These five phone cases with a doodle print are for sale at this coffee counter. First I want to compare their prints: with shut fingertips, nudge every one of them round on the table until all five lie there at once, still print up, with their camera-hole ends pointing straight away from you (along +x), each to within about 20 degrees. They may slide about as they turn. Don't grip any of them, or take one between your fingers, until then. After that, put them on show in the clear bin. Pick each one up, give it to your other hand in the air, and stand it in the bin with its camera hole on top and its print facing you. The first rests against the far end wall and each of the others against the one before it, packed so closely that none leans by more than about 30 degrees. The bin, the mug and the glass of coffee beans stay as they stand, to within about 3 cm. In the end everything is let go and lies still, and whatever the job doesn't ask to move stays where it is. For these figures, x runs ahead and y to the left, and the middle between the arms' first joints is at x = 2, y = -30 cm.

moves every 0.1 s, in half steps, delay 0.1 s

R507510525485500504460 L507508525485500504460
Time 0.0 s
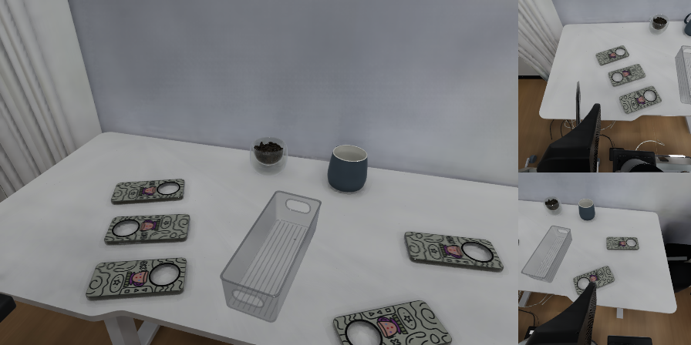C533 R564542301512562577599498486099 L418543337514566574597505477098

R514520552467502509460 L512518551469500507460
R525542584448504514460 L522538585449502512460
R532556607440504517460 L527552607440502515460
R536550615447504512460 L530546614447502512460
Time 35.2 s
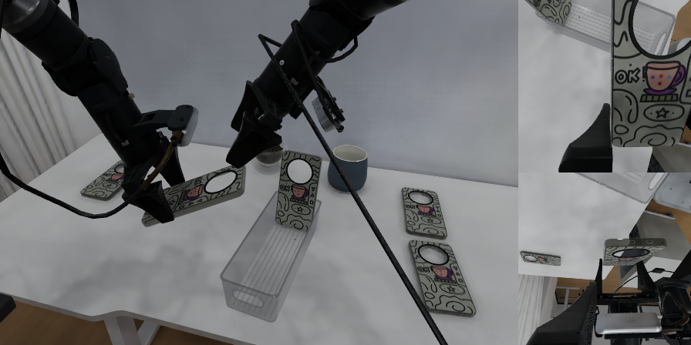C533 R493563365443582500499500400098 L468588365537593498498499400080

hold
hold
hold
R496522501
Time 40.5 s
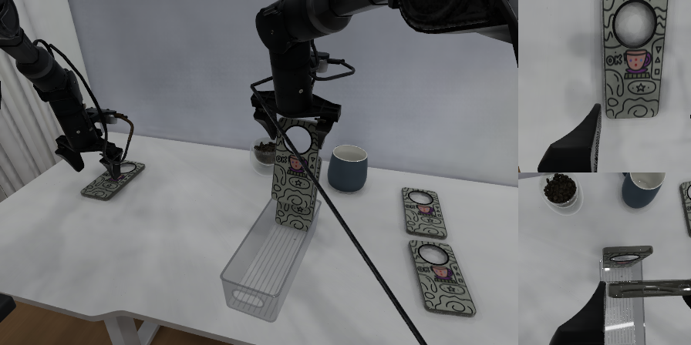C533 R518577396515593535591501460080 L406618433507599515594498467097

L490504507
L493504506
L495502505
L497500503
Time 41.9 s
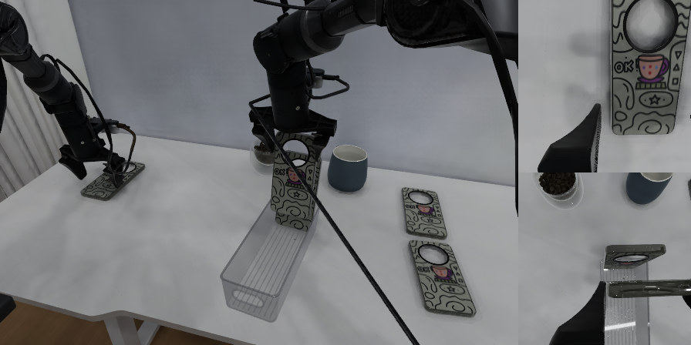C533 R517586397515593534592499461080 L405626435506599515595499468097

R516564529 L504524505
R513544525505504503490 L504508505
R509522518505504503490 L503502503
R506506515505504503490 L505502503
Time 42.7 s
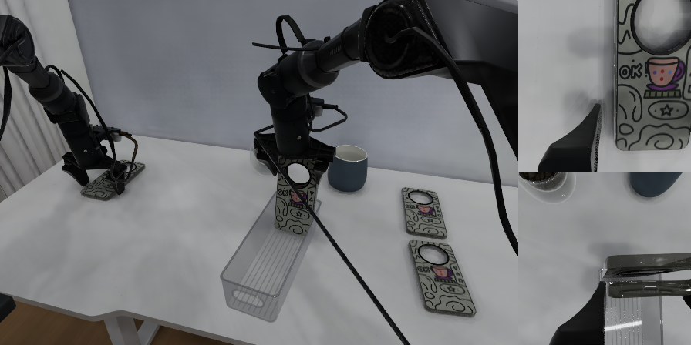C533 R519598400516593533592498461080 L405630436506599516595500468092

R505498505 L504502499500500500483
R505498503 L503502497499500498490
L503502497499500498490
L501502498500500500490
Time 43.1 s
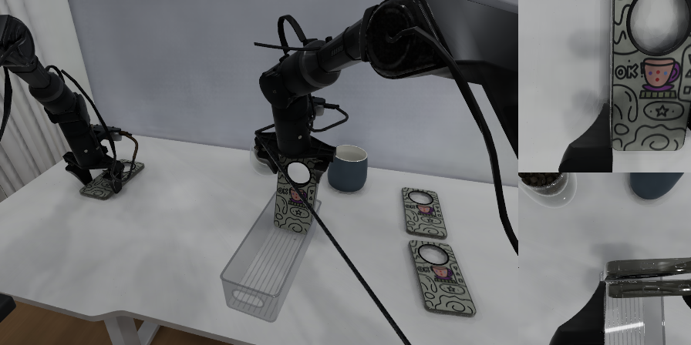C533 R520598401515593534591500460080 L405630436506598517595500468080

R499500498498500501520 L501502498
R500498500500500500520
R500498500500500500514
hold
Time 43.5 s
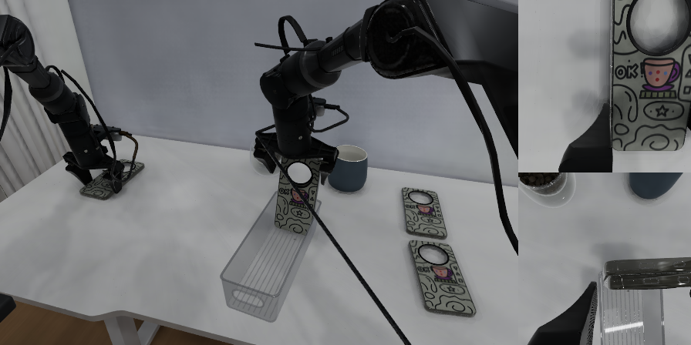C533 R520599401515593534591500460098 L405630436506598517595500468080

hold
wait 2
L503478497
L505456496
R498480494 L526436491499510498490
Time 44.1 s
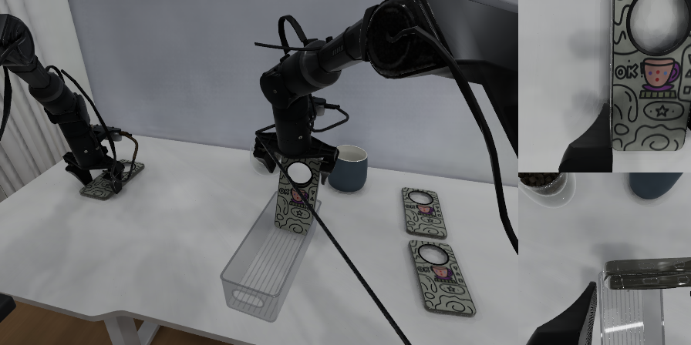C533 R520598401515593534591500460098 L406630435506598517595500468080

R495460489 L543418492501518498490
R492446479499502502500 L580404480503534495490
R493446473497504503500 L609400468502546493490
R484466457489514511500 L633402447502556493490
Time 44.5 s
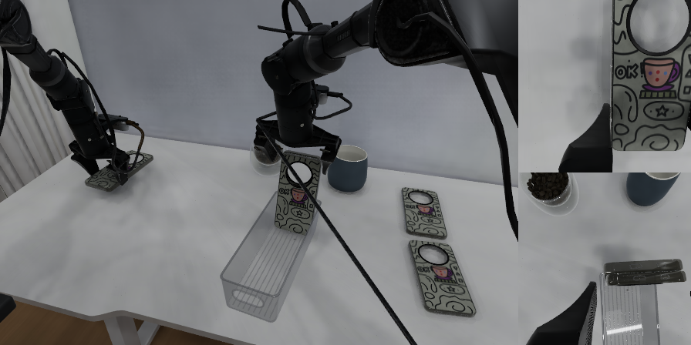C533 R520591401515592536591502458098 L414620433509598516591499458080

R474484445483522521500 L640404434504562493490
R466494429473540539500 L637410416506564490490
R460496416466554551500 L632414407506566490490
R453488413459568563500 L625418397508566490490
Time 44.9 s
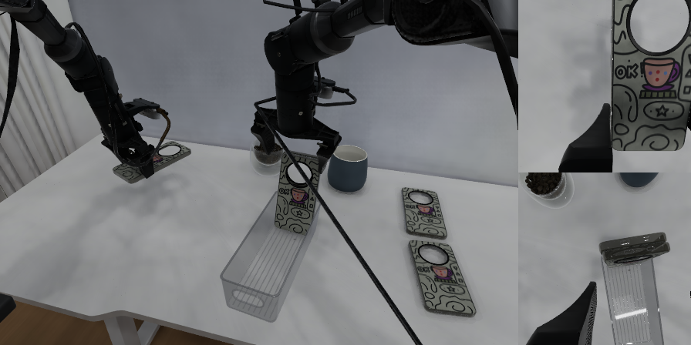C533 R516587393506596527583510446098 L437607421518597513571495430080

R451480414455576569500 L619422390508566490490
R448464423451580572500 L608426379509568489490
R441454431450578574500 L601430370509568489490
R439442446451574572500 L587436364511568487490
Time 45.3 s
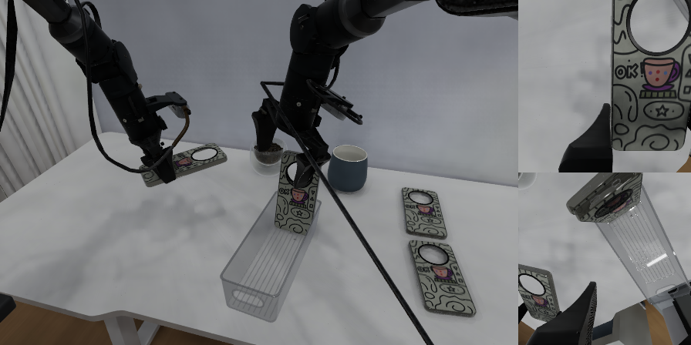C533 R509582381477597508548519414098 L457597401528596506541494409080

R440436456451570570500 L576442363513566486490
R450444470460558557500 L555452385511554489490
R461456480465546547500 L541460410511544489490
R476476488479526529500 L523472454508526492490
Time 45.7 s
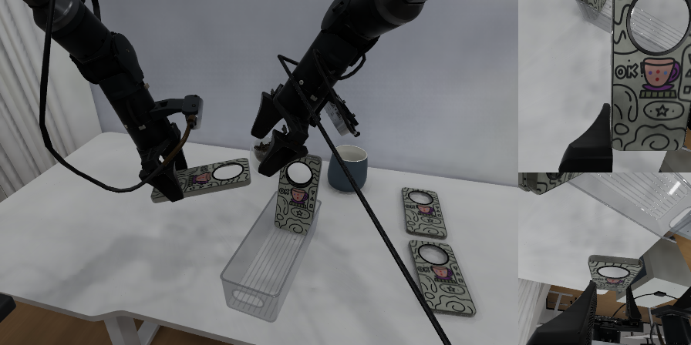C533 R501572376446584502507507401098 L468590378534594499506496400080

R488490493488514516500 L512480484507512494490
R494498493493504506500 L505484503505504496490
R496502495 L504484507
R496502495 L504484507
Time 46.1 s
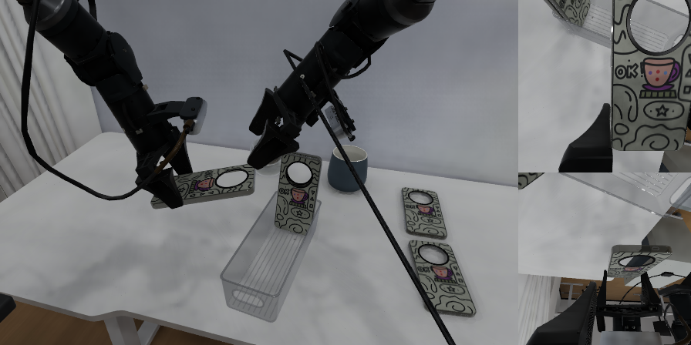C533 R499569375440580502499502400098 L470588373536593498499498400080

R496502495 L504486507
R499502496 L504488505
R499502496 L502490506
R499502496 L502494506
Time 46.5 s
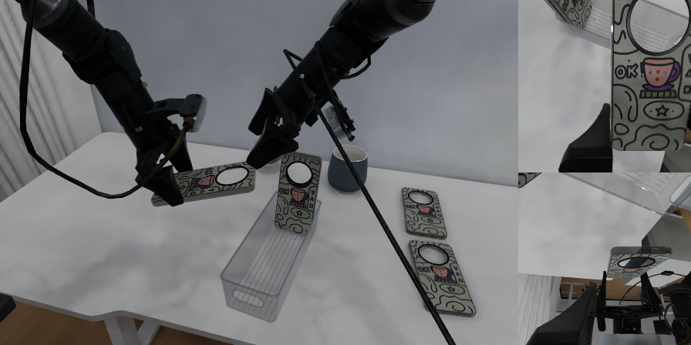C533 R499569375439579502498502400098 L470587374537593499499499400080

R499504496 L501496504
hold
hold
hold
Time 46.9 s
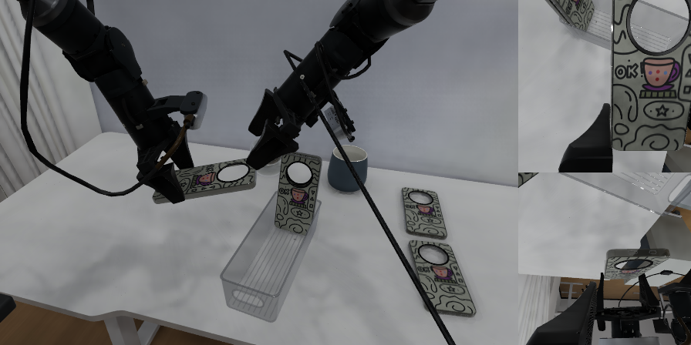C533 R499570374439579502498501400098 L471587374537593500499500400080

hold
R490516501
R482530501500502500500
R470548504
R460560505502504499500
R456556506
R460548505
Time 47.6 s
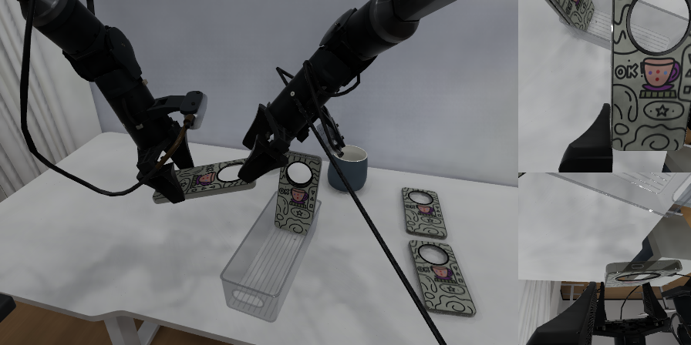C533 R495577374439579501496498400098 L471587374537593500499500400080

R474528505
R485512504
R491502507
R493500506
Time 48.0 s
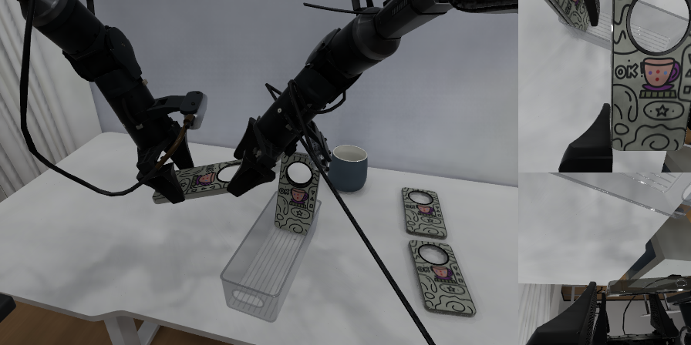C533 R492581374439579502495498400098 L471587374537593499498500400080

R493500506
R493500506
R493500504504498501471
R495500504504500501471
R499498502502500499484
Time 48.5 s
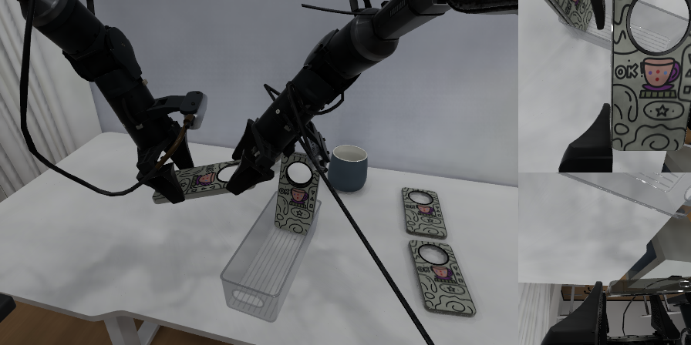C533 R491582374439579502496499400083 L470586374537593500499500400080

R501498502502500499491
R501500502500500500491
R501500502500500500491
L502500499500500500520
L501500498500500500520
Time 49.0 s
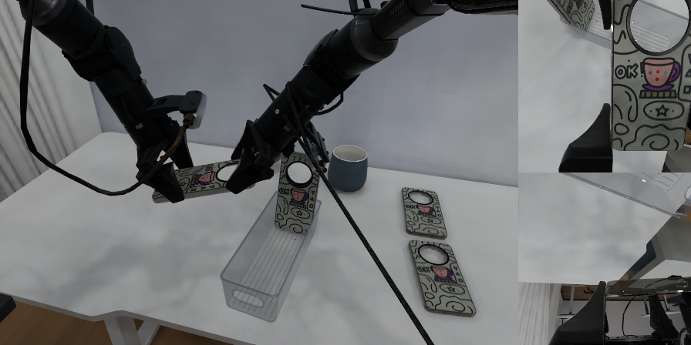C533 R491582374439579502496500400080 L470586375537593500499500400082

L502500499500500500513
L500500500
L500502500
hold
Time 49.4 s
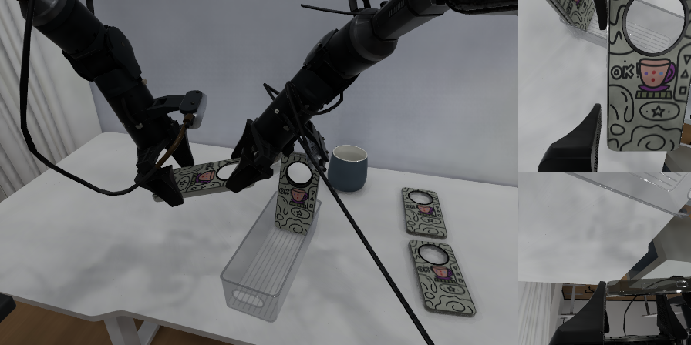C533 R491582375439579503496500400080 L470586375537593500499500400097

L489476499
L481452499
L465444508498494501500
L453450519499488502500
R501478498505492495490 L426468539499474502500
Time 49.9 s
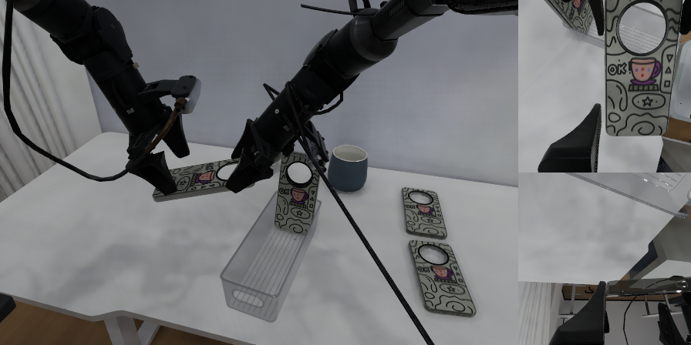C533 R491582375439579503496500400080 L468580375538593500498500400097

R506458498508486492490 L405480555499464502500
R516454498517474479490 L401488556499460502500
R528454496524464468490 L408490550501464502500
R547470504536452451490 L440494531501476502500
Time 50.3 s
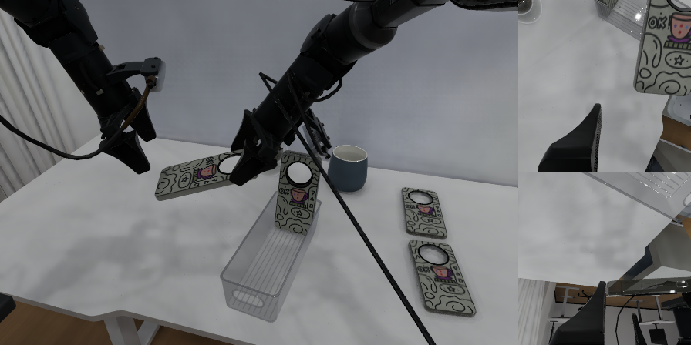C533 R492577375444583502506506400080 L454576383536593506517500401097

R563482511545442438490 L469496515501488502500
R576490529551434428490 L489498505
R585490543553430423490 L494500502
R585486559554428419490 L495500504
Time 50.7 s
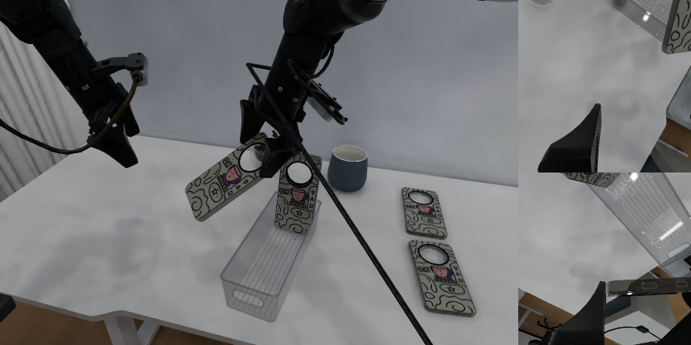C533 R501576378472596509541520411080 L449575385535593509523500403097

R581480569554428417490 L495500504
R567480571549432422490 L497500503
R554488568542438428490
R534508557533452445490
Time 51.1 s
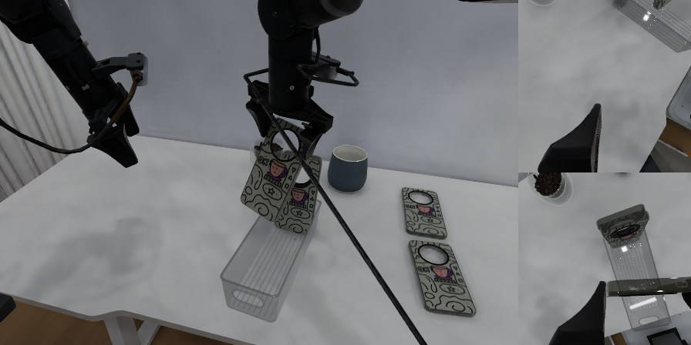C533 R513574387507595531579513440080 L449575385535593509524500403097

R518528543524462458490
R509528525514476475490
R503518512507486488490
R499504504503494497490
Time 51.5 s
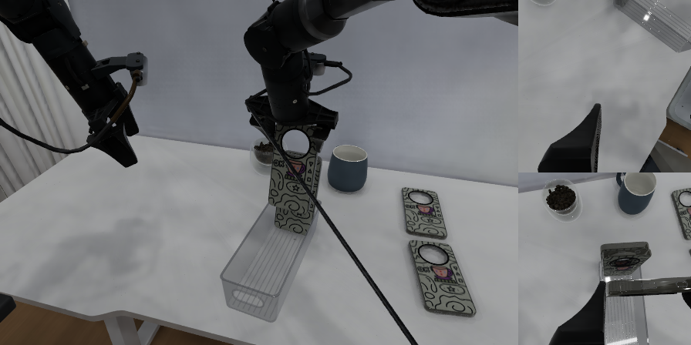C533 R517577393520588544591501458080 L448575385535593509524500403097

hold
hold
hold
hold
hold
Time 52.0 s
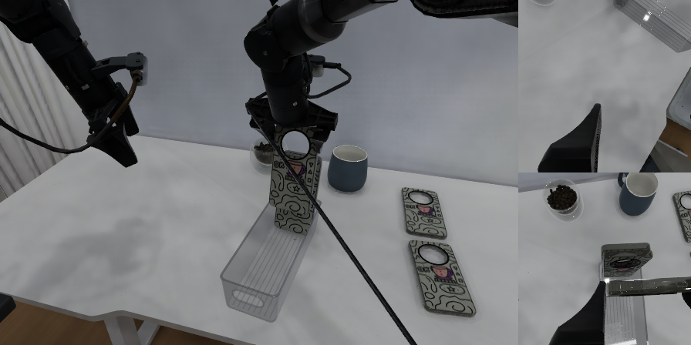C533 R517578393520587544591500459080 L448575385535593509524501403097

hold
hold
hold
R501514504
R502530508502502499490
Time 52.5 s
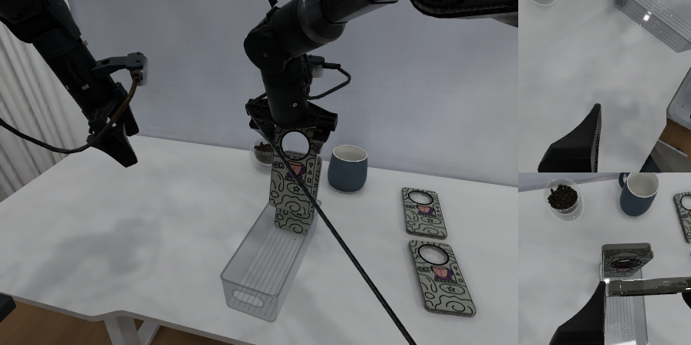C533 R517578393519587545592500460080 L448575385535593509524501403097

R506556515
R510580520
R515590523
R518588526499504498490
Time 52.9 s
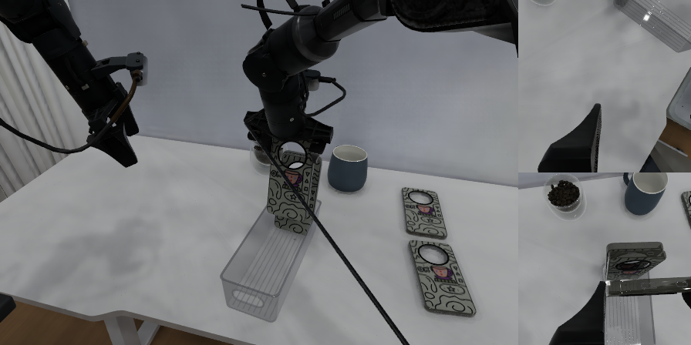C533 R516585395519587546592501461080 L448575385535593509524501403097

R519572524
R516554520
R511528516
R508510512
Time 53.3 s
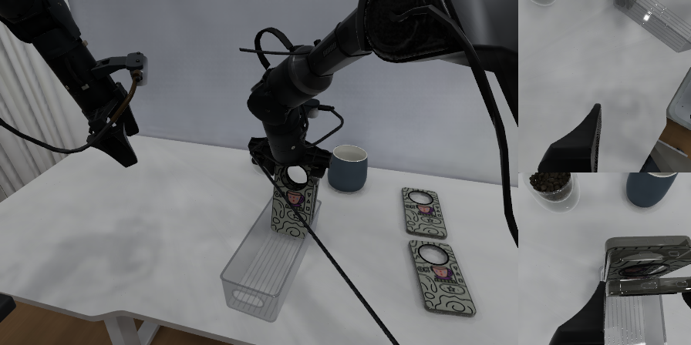C533 R518597397521587545592499460080 L448575385535593509524501403097

R507502510
R508502508
R508502508
R508502506
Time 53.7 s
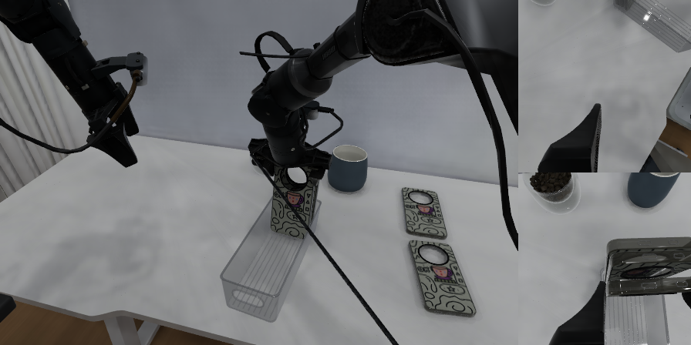C533 R518598398520586546592500460080 L448575385535593509524501403097

R505502503500502500520
R502502501500500500520
R500502500500500500514
hold
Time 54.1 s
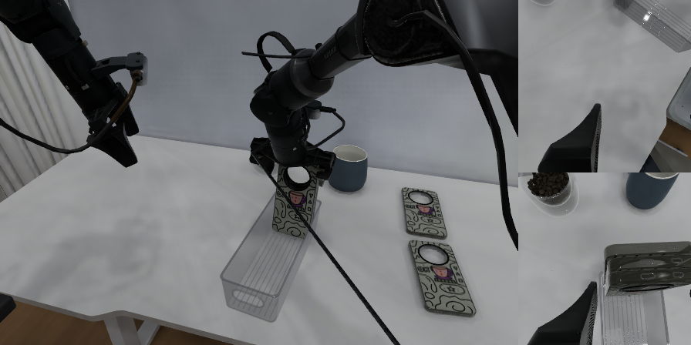C533 R519598398521586546591500459098 L448575385535593509524501403097

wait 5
R495480491
R493458483
R499436480 L521496502490480494500
R499420475 L545492504481462491500
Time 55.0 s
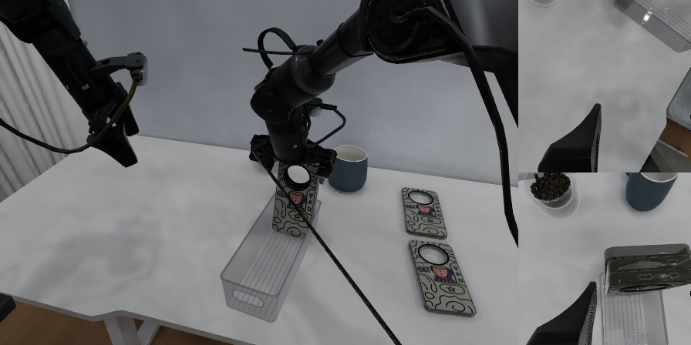C533 R519595399520586547591501459098 L448575386535593509525500403097

R522422473491500496500 L587484501458426483500
R543430476486500494500 L621482494440402477500
R587444468475496490500 L646478480423382478500
R621450464468496490500 L659478468416374480500
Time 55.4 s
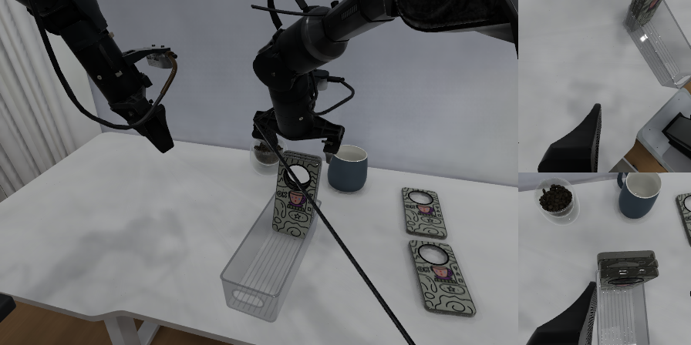C533 R522583396521587545591499460098 L461572387539592505559479422097

R652468448461492494500 L663476451409372486500
R662488432456488498500 L663476438404374491500
R657514415454482505500 L659476421400376499500
R650530404453478509500 L657476409397378504500
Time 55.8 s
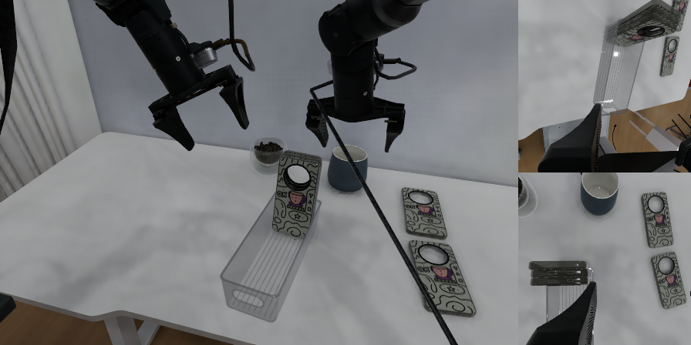C533 R546578390522593528593489464098 L487568380547588493588453495097

R633556395459478516500 L649476394397384512500
R620572392465478522500 L641476386397388518500
R594600399473480524500 L610480397414410520500
R577616410482482526500 L586484412429430520500
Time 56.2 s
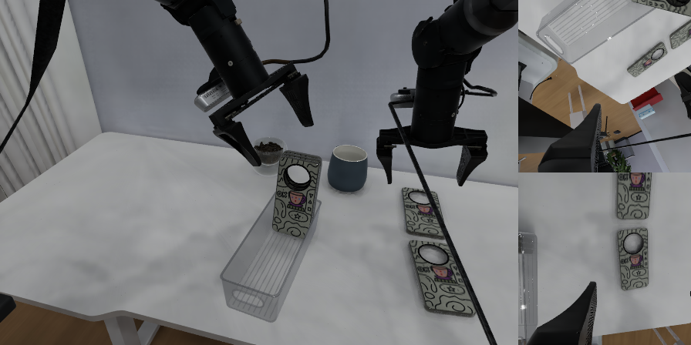C533 R570587373513599507597489476098 L511564365551583479569476569097

R550632424491488521500 L547492445456460514500
R531646431494492516500 L523498469477480508500
R511626449496496509500 L508502483490494503500
R502602462500498506500 L503502489
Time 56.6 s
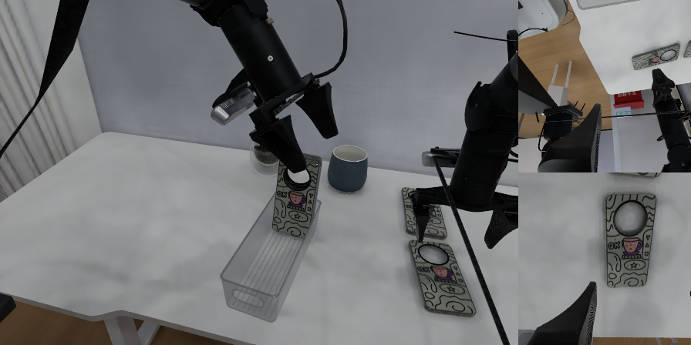C533 R579608360502600500599498483098 L519562357551582473550497586097

R497558480 L504502491
R497528488 L504502491
R496508493 L504502491
R496504493 L502502493
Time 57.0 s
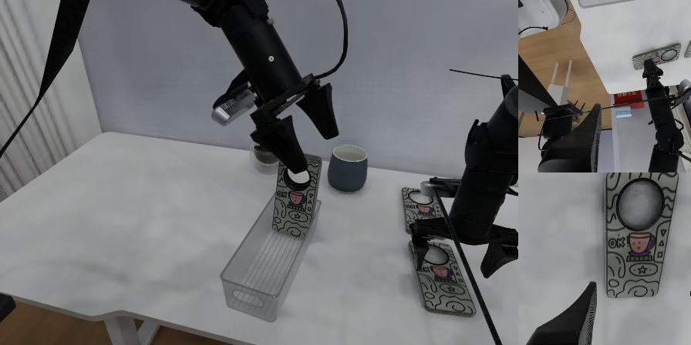C533 R580617358500600501599500484098 L520563357551581472550498586097

R495504491 L501502496
R495504491
R496504493
R496502495
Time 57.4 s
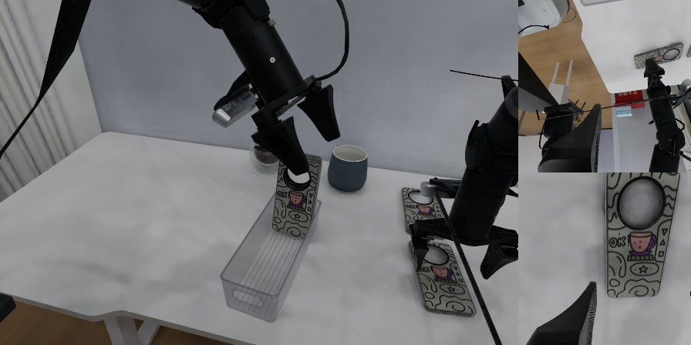C533 R579618357500600501599500484098 L520563356551581471550499586097

hold
hold
hold
hold
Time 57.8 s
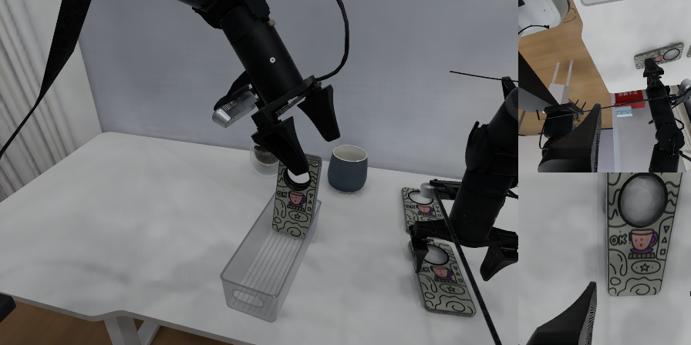C533 R579618357499600501599501483098 L520563356551581471550499586097

R500516500
R501530502
R501550502
R501560504
R502552508
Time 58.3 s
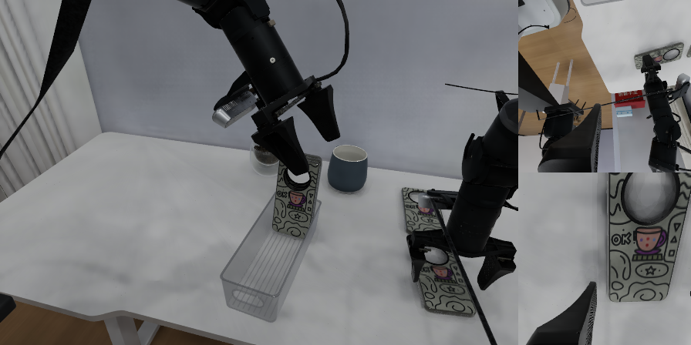C533 R579624355499600499599501483098 L520563356551581471550499586097

R503542512
R504522513
R504508513
R503500512
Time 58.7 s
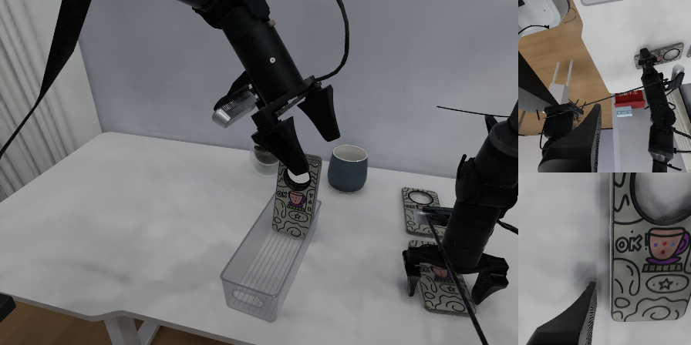C533 R579630355499600499599501484098 L520563356551581471550499586097

R503498512
R503498510
R501498504
R501500502499500498471
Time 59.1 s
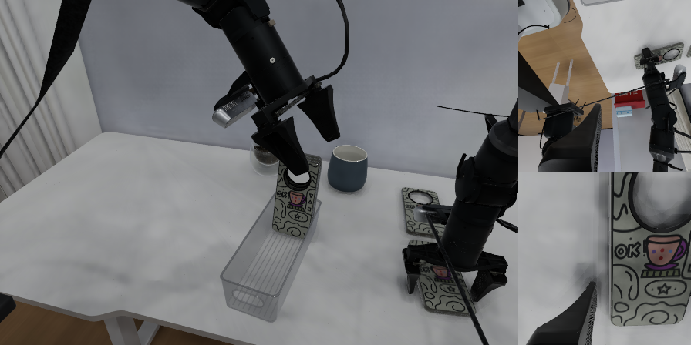C533 R579630356499600501599501484098 L520563356551581471550499586097

R500500500499500498471
R500500500500500500484
R499500498498500501491
R499500498500500500491
